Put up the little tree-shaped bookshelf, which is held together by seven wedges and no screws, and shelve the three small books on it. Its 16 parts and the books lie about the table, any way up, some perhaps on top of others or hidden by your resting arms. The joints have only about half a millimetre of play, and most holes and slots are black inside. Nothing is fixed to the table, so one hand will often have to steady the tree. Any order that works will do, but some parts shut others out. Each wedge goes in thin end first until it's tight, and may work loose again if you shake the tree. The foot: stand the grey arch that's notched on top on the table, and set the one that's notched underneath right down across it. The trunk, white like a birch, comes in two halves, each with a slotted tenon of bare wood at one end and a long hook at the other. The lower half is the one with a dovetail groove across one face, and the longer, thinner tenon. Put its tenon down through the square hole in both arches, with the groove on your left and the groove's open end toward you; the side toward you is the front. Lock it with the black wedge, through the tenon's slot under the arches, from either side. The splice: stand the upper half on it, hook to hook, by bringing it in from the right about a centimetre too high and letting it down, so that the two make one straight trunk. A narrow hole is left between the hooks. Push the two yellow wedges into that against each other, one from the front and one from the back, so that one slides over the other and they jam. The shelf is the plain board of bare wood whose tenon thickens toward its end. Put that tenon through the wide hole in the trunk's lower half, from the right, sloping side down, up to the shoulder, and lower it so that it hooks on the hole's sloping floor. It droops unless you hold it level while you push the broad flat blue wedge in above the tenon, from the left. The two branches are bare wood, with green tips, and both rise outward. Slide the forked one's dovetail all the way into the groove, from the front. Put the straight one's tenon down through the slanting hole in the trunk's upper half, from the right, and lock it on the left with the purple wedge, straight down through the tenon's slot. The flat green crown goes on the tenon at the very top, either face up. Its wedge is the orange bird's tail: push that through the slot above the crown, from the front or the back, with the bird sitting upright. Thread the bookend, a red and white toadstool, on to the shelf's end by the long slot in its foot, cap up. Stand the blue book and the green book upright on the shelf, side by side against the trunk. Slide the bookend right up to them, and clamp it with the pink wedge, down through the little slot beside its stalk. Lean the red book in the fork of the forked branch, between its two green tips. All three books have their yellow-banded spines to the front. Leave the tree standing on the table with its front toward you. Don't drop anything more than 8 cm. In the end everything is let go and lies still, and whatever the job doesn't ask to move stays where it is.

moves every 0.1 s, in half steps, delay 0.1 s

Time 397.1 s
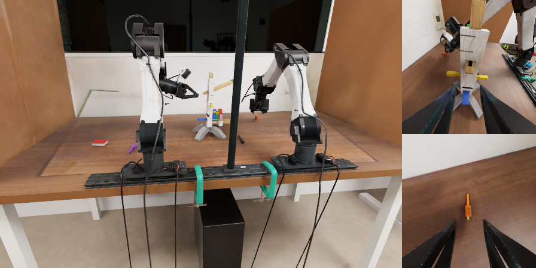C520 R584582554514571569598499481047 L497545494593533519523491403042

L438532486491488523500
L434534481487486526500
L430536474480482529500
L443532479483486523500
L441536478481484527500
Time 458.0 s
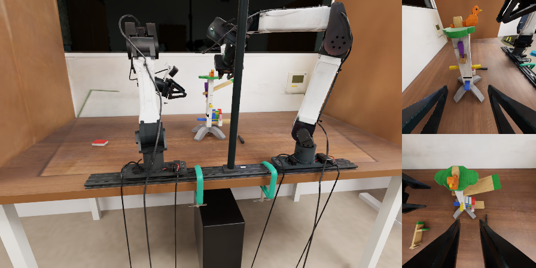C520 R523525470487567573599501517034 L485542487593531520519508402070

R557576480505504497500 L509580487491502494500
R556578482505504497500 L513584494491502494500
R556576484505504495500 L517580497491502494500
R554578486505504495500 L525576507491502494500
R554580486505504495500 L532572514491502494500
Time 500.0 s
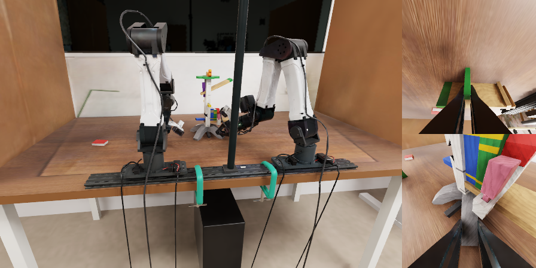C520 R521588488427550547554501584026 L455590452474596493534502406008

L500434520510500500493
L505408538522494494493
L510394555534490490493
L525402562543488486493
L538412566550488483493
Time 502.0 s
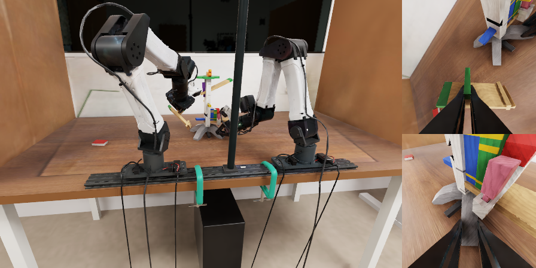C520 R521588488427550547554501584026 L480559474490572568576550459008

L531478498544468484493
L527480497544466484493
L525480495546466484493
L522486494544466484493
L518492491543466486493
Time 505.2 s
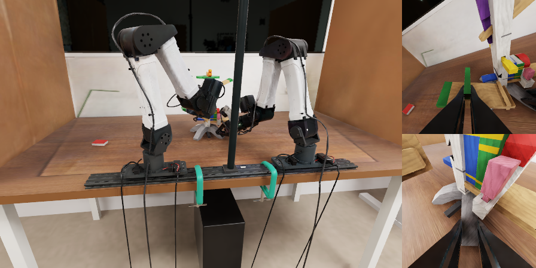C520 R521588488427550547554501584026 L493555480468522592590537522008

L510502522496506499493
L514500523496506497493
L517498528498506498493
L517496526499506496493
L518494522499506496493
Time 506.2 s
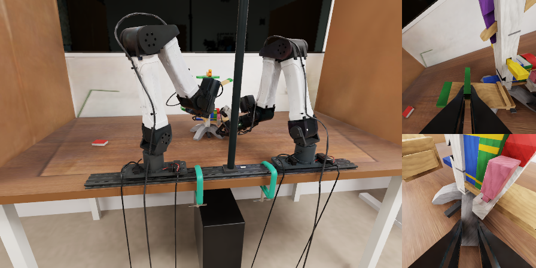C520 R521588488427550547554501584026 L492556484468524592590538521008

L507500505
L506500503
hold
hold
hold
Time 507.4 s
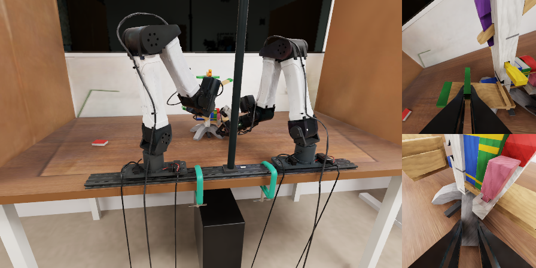C520 R521588488427550547554501584026 L493556486469525592590538520008

L500496508
L503496505
L504496503
L502496502
L502494502
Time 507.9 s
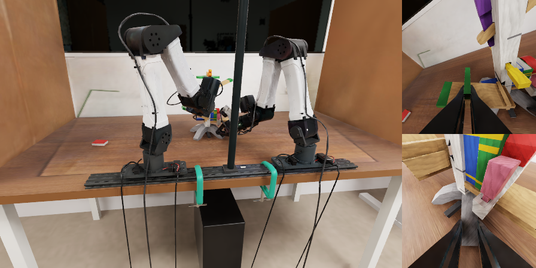C520 R521588488427550547554501584026 L493556487469525592590538520008

hold
hold
hold
hold
hold
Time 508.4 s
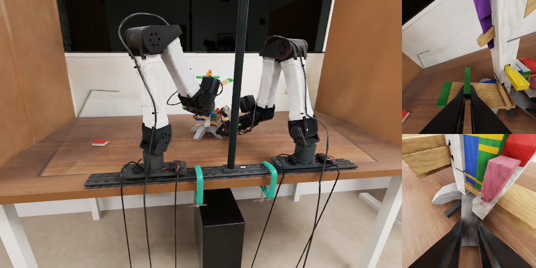C520 R521588488427550547554501584026 L493556487470525592591537520008

L500498502500500498493
L499496504
L502496502
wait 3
L500500502
L501500504
L501500506
L501502506
L500502510
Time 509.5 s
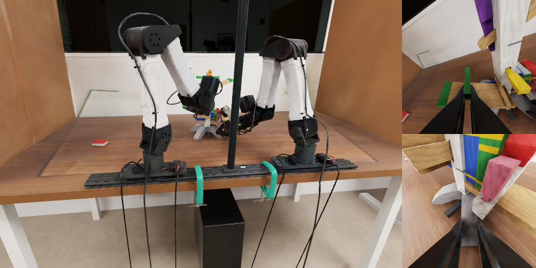C520 R521588488427550547554501584026 L493555488470525592591537520008

L500500510
L500500512
L500500512
L498500512
L498500512
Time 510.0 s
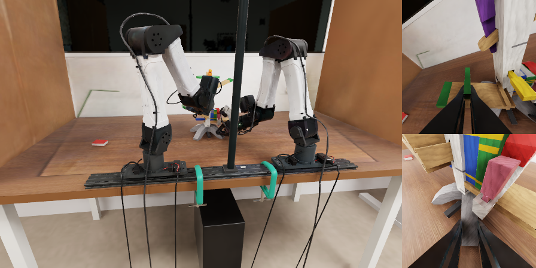C520 R521588488427550547554501584026 L492556490470525592591537520008

L499500514
L499500514
L499500514
L499498514
L499500514
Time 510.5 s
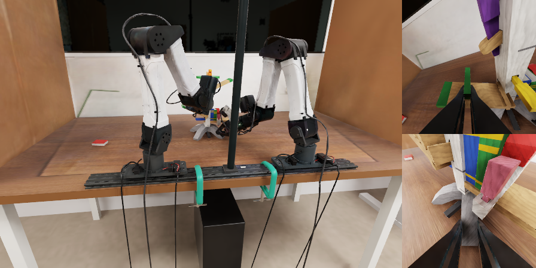C520 R521588488427550547554501584026 L492556492470525592591537520008

L499498514
L499500514
L499498514
L500500512
L500498512
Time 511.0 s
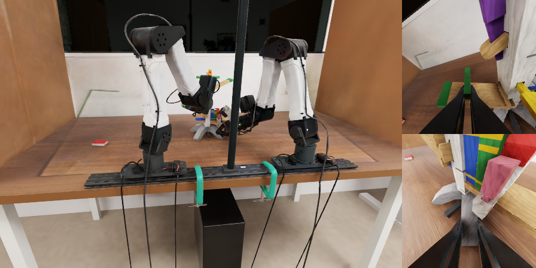C520 R521588489427550547554501584026 L492556494470525592591537520008

L500498510
L500498510
L500498510
L500498510
L500498508
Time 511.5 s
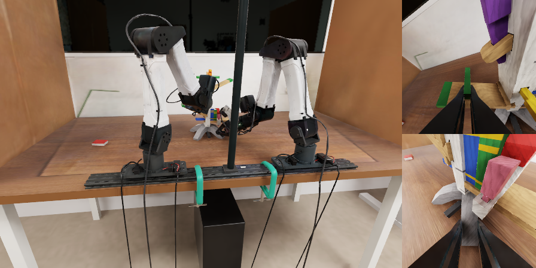C520 R521588489427550547554501584026 L491556496470526592591537519008

L501498506
L501500504
L501500504
hold
hold
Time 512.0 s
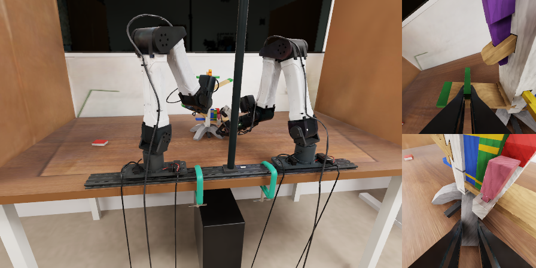C520 R521588489427550547554501584026 L491556497470525592591537520008

hold
hold
hold
L502498502
L499498504
L499498504
L499498504
hold
hold
hold
L500500500
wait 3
L502504488498502502493
L505508476
R500500500500500500526 L504508478498502502523
R500500500500500500526 L500508480498502502523
R502500500500500500515 L500508480498502502515
R503502505 L500508480
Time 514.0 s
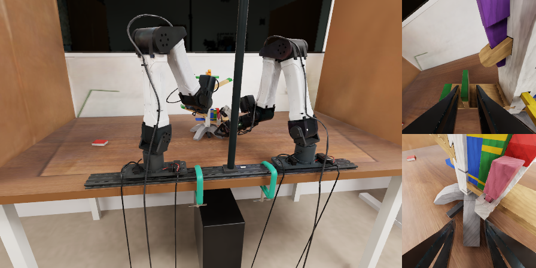C520 R520588488426549546553502585050 L491556497470525592591537520029

R505502505 L498508479
R505502505 L500508480
R529492489500504498500 L501506464
R552484473499504496500 L506502450
R552480471 L503498456
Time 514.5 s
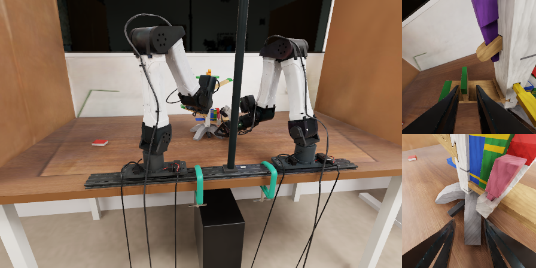C520 R521588486426550545553502585050 L493555493472526593591537517029

R555460480 L499492451500494500500
R557452479 L497492440498492502500
R546458483 L495494450500492500500
R535446499507496503500 L482492468502484490540
R536444503504494503500 L468500475498478487540
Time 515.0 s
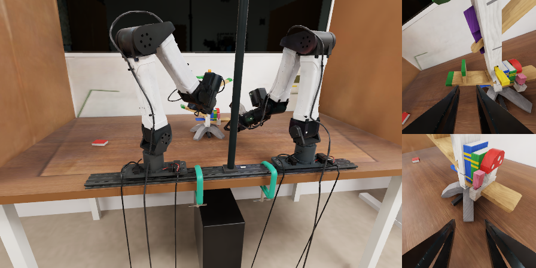C520 R532580482427551546555502584050 L496553484474527593592537515040

R540424514509494506500 L466496475498476479518
R522424521515494509500 L478484486504480478500
R514418521516492511500 L465492489505478476500
R514420513510490510500 L448508486498476477500
R517404518512488512500 L428524482492472478500
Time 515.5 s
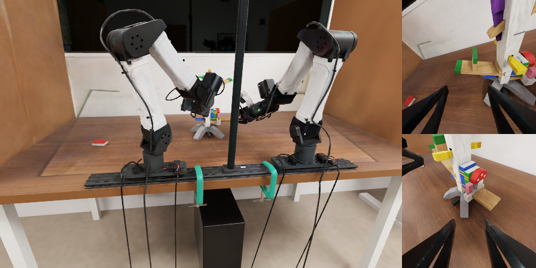C520 R538570483426550545553503585050 L489555478466534588592532523069

R509418518514490513500 L443520487496478481500
R502416509515486515500 L449524488494480480500
R501414496513484517500 L443526487489480482500
R503396496518482522500 L435526487488478479500
R502408470520480522500 L432524491490476476500
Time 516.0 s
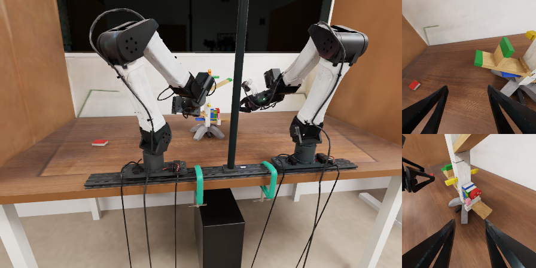C520 R540556485419541543548502588050 L477558476458543580591523536069

R502434439518480522500 L431526491489476473500
R502458425513480519500 L436526492488480475500
R503486444504486511500 L432524493487480475500
R503500472499492506500 L426526492485480475500
R505508487495498503500 L440522494486484477500
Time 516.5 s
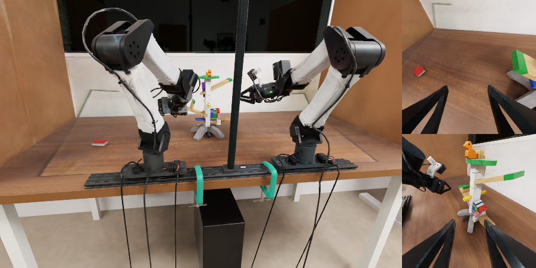C520 R540543477411526537538495593050 L461561474452554569585511551069

R506512491494500501500 L444518497488486475500
R507510493 L437514498487484475500
R507508495 L445508501490486478500
R505508495 L444504505490486476500
R503506496 L436510502487486475500
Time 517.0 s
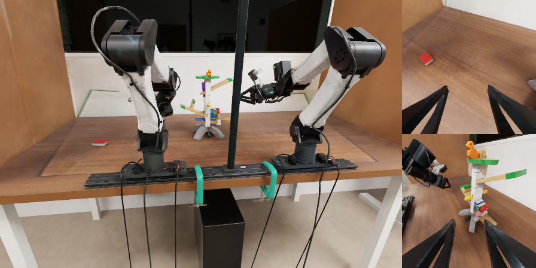C520 R540544475410526536537497593050 L445565472451568555576502565069

R502504498 L442510503488488479500
L442510503488490477500
L436510502487486475500
L444508503488488479500
L442506507488488477500
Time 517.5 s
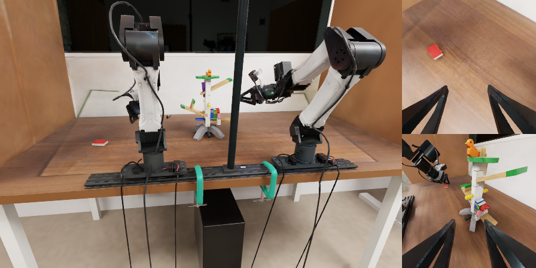C520 R541545475410526536537498593050 L432567470454578543566497575069

L432508503487486475500
L440506505490488480500
L440506505490488478500
L435506502487484475500
L442504503490488480500
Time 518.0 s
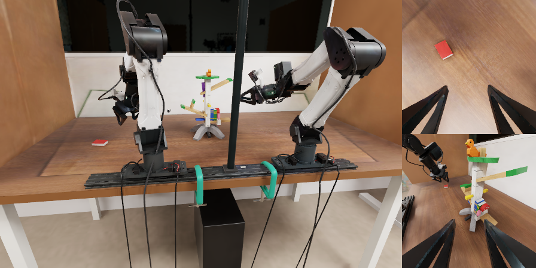C520 R541545475410526536537498593050 L419569469462588530554495584069

L440504505492486478500
L433506501488482475500
L442506503492486480500
L440508503492482480500
L437508500489478473500
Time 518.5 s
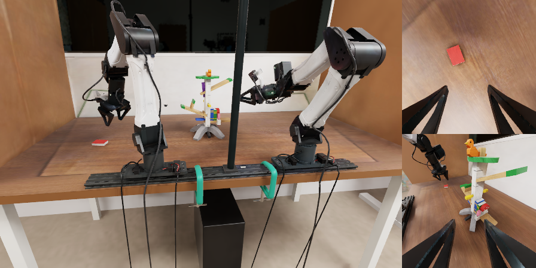C520 R541545475410526536537498593050 L406570468472594517541496591069

L422512501487472471500
L423514499488468469500
L451512503494478478500
L456514504494476478500
L464516499491474474500
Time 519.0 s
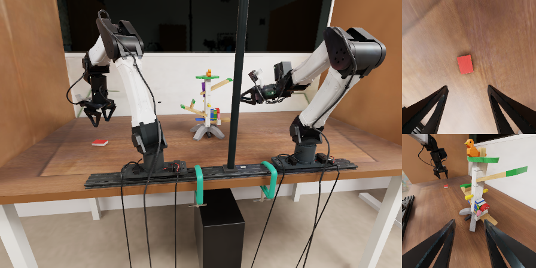C520 R541545475410526536537498593050 L393572467486599504525499597069

L465518499494478480500
L476530499496482487500
L492532498498488489500
L494534499496490489500
L495534495496492491500
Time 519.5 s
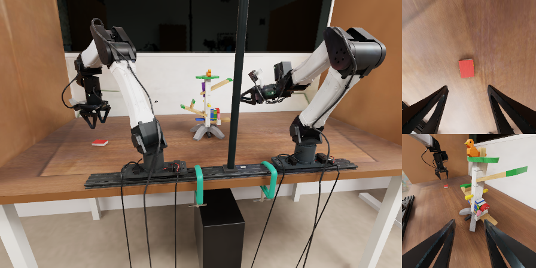C520 R541545475410526536537498593050 L389575468495600500515501599069

L495530495498492491500
L495528493498492491500
L495532493498492491500
L495536495495494493500
L495530495497494493500
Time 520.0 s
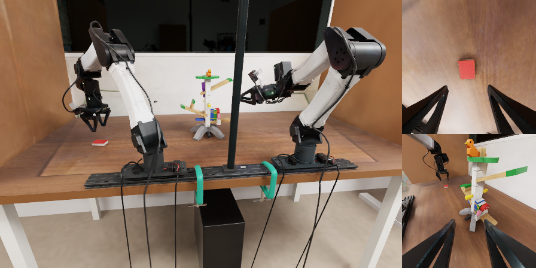C520 R541545475410526536537498593050 L389578468498600499513502599069

L495524493497496493500
L495520493497496495500
L495518493497496495500
L495518493497496495500
L495518493499496496500
L495514495
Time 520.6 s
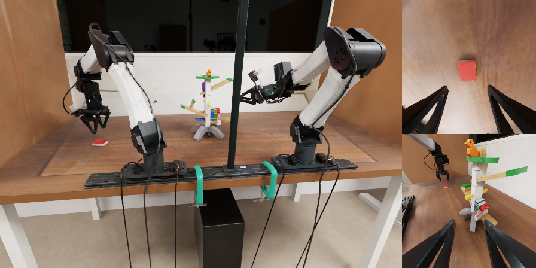C520 R541545475410526536537498593050 L389580468499600498512503599069

L496506499
hold
hold
hold
hold
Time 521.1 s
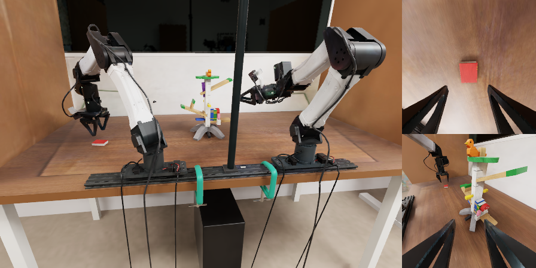C520 R541545475410526536537498593050 L389582467500600497510503599069

hold
L499518504500498502500
L501534506499496504500
L508538502
L518544489493498497500
L516544489493500497500
L516540489494500497500
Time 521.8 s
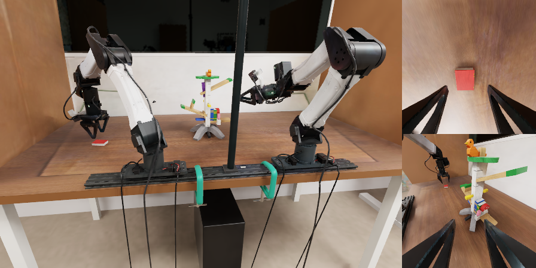C520 R541545475410526536537498593050 L387586469497600500508500600069

L516534489493502497500
L516530489493502497500
L514530491494502497500
L516530489494502497500
L517526487493502497500
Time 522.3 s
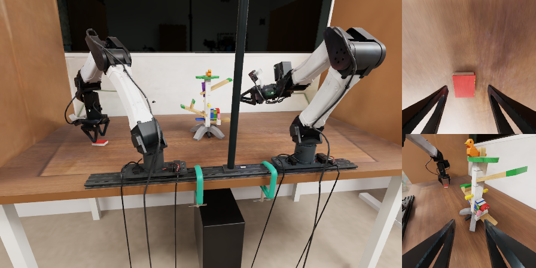C520 R541545475410526536537498593050 L386590469497600500507500600069

L516524489493502497500
L516524489494502497500
L514522489494502497500
L516518489494502497500
L516516489494502497500
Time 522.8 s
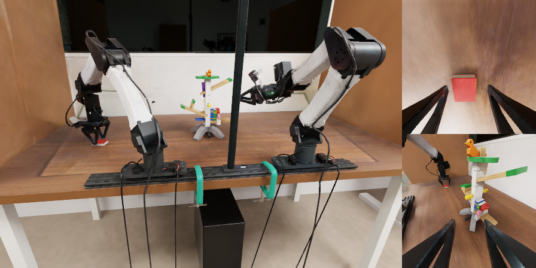C520 R541545475410526536537498593050 L387593469498600500507500600069

L516514489494502497500
L516514489494502497500
L514512491494502497500
L512508492
L507504497
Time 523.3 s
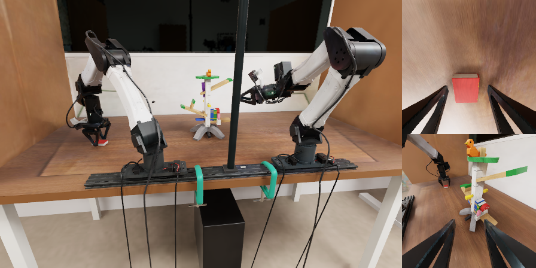C520 R541545475410526536537498593050 L388594468499600499507501600069

L507504497
hold
hold
hold
L498498500498500502460
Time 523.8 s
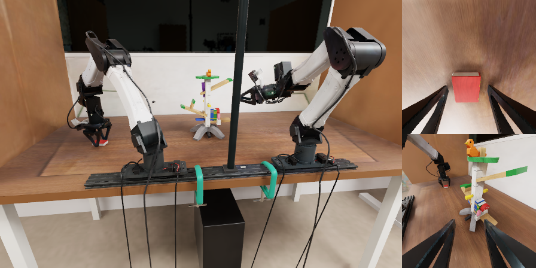C520 R541545475410526536537498593050 L389595468499600498508502600069

L498498500498500502460
L498498500500500500481
L498498500500500500490
L498498500500500500490
L498498500500500500490
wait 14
L495460507504500503490
L488420512507500507490
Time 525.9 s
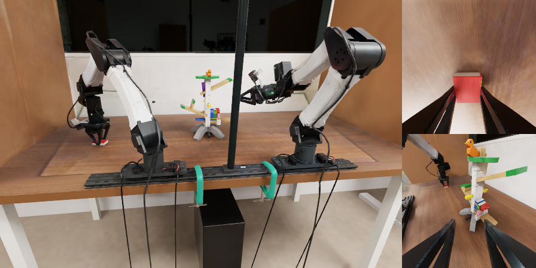C520 R541545475410526536537498593050 L389594468499600498508503600039

L493412503513508505490
L502410492518514503490
L514410501527526505490
L522414510534536505490
L540434514530538502490
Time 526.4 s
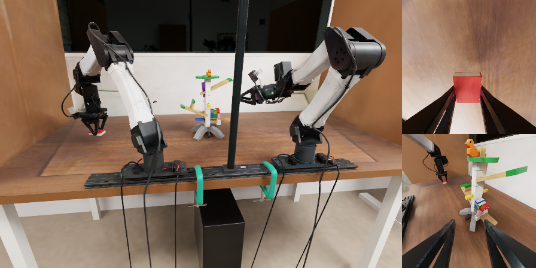C520 R541545475410526536537498593050 L388581467496600503515497599039

L543450521526536501490
L547460519523532498490
L547462519521530498490
L555452523527536499490
L562442524532542502490
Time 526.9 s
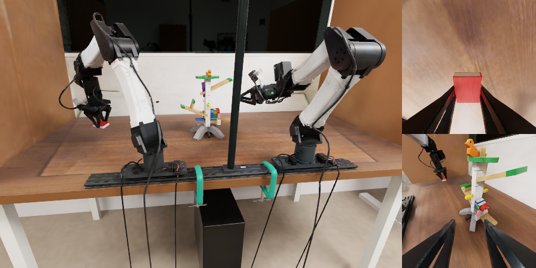C520 R541545475410526536537498593050 L393573470498599516533486593039

L568442526535548501490
L572446526535550501490
L574454527535550499490
L579456525535550499490
L579456525535550497490
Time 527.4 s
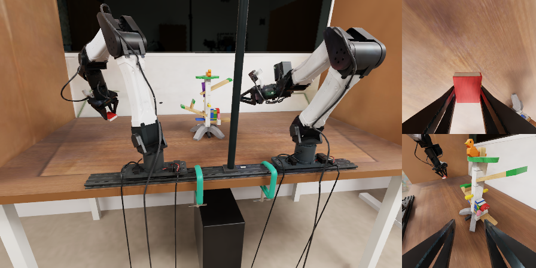C520 R541545475410526536537498593050 L403565473503595532555472578039

L580456528535550497490
L580454528537552499490
L584452527539552499490
L584448527539552499490
L585448525541552500490
